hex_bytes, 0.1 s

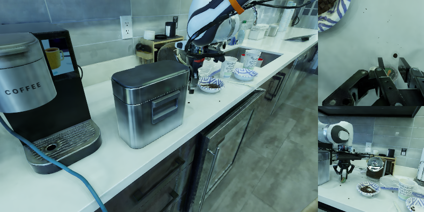R 149 341 668, 0 100 0, -3 0 -100, 30. Camera 401, 1 54 84, 100 -2 0

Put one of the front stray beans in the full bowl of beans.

7E58228047FF80589AAA2
